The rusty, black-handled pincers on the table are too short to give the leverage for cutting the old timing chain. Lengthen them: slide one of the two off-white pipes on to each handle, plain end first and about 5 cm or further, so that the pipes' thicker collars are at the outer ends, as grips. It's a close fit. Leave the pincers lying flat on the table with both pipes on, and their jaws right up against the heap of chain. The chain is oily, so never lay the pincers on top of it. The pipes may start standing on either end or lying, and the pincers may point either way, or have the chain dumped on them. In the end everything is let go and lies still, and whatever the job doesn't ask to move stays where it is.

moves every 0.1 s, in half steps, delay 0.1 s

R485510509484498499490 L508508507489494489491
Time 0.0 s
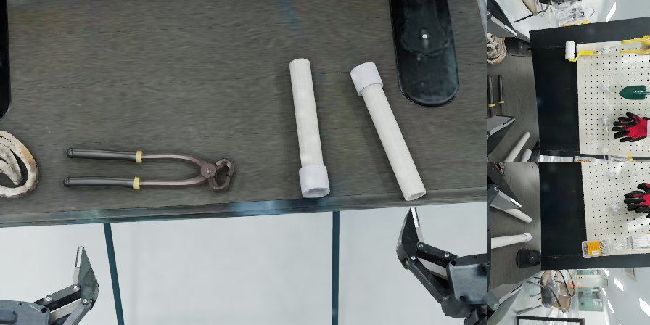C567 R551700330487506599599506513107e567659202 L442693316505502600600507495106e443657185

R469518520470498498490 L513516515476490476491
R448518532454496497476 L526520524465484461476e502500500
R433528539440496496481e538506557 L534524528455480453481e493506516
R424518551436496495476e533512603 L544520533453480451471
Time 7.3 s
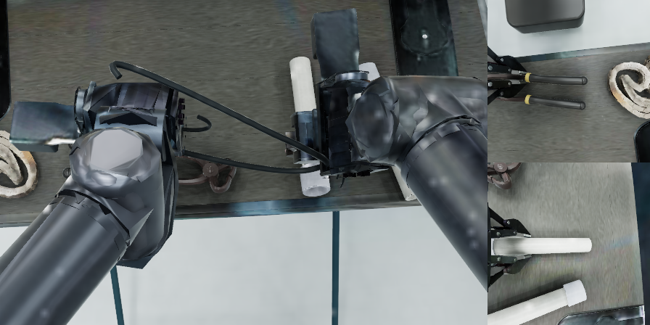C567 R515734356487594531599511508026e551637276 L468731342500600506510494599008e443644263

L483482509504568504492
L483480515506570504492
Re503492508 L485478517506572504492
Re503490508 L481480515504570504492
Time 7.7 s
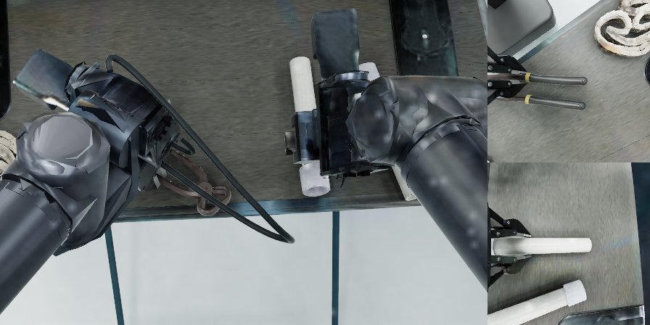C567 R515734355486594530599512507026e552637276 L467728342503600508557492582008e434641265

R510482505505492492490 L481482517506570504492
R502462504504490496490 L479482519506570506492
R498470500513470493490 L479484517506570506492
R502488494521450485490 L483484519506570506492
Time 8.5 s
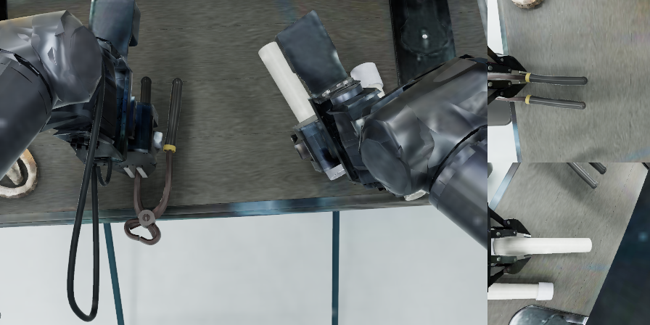C567 R517726358485588546585488551026e567639273 L464726345509599510599492491008e447621281

R501504480524442476490 L483498513507572509492
R501504480524444474490 L485502511508572507492
R501504480524446472490 L483504509508572507492
R506508478524446470490 L485504509508572507492
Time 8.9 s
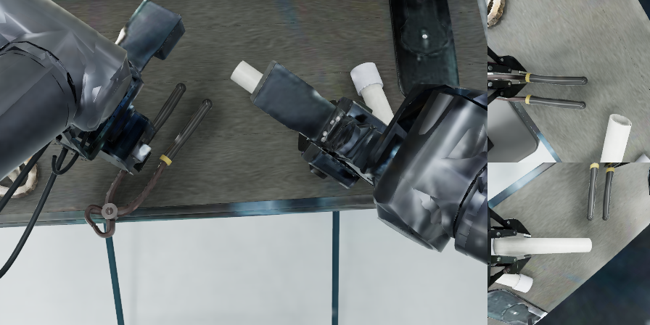C567 R517723358480580557554460574026e576637273 L462726346510599510582498442008e444620282

R506508478526448470490 L485506509510572507492
R510510477526450468490 L485506509510572505492e454498497
R510512475522454469490 L484508505508566505492e462502495
R512514477520458473490 L492510501506558500492
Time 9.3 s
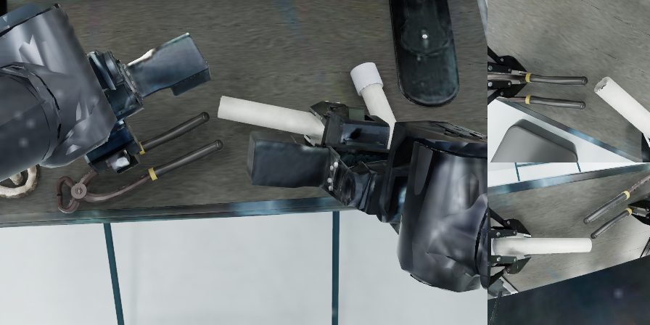C567 R516721357475570567514434574026e582634274 L459728348511599511541506409008e436619282

R513516481514468479490 L494508500504548502492
R515518481507478482490 L487502507504534504492
R511518483501490492490 L491498509502516502492
R511520481 L493496508
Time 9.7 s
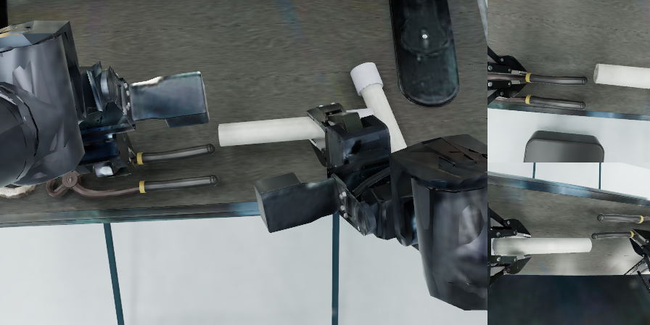C567 R516720357470565570489425565026e584631275 L459730347513599509512508401008e433619281

R511522483494500500490 L500494504
R511522483494500500490 L502496504
R511522483494500500490 L500496506
R511522483494500500490 L498494506
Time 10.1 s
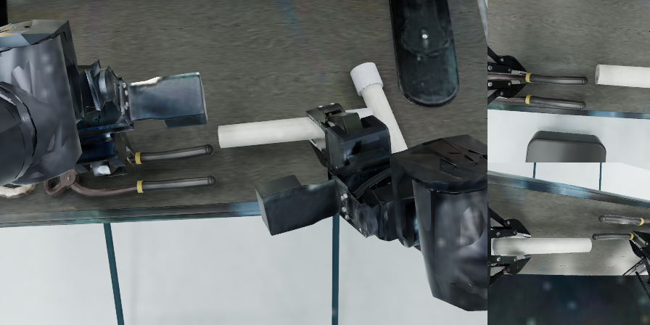C567 R517720356469565570489425565026e584631275 L458730348513599509511508401008e433619281

R511514489 L502496502
R506506494
R502504496
hold
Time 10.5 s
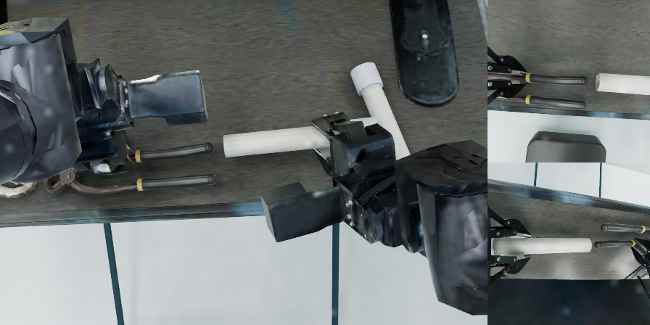C567 R518722355469566569488426566026e585631275 L458730348513599509511508401008e433619281

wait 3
R494500502
R490500505
R487500507
R484502505
R482502501498498500490
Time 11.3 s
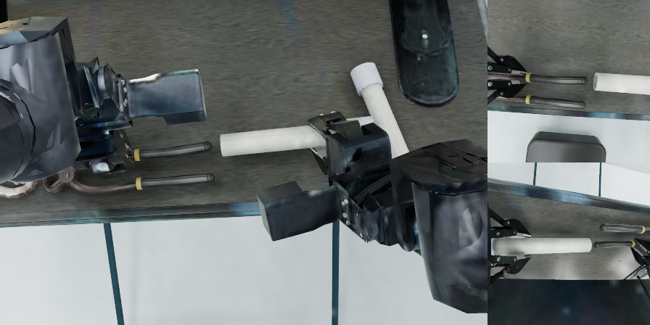C567 R517723355469566569488426566026e583631275 L458729348513599510511508401008e433619281

R482500499
R484500501
R484502499
R486502499
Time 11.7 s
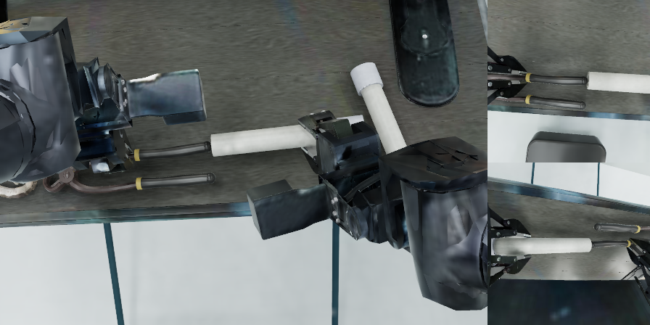C567 R514723355469566568488426566026e582631276 L458729348513599510511508401008e433619281

R486502497
R484504497
R484504497
R490504497
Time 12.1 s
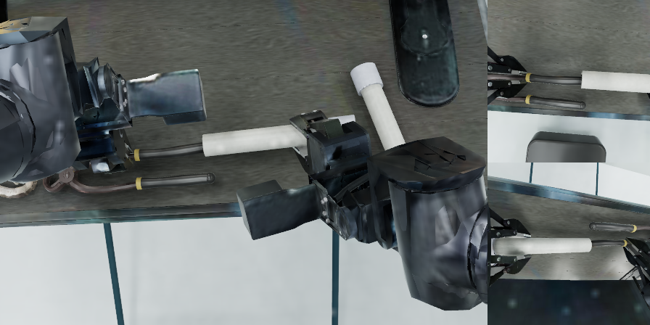C567 R511723356469566568488426566026e580632276 L458729348513599510511508401008e433619281

R496502498
hold
hold
R498502498
R498502498
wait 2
R482502499
R466504498
R454506497
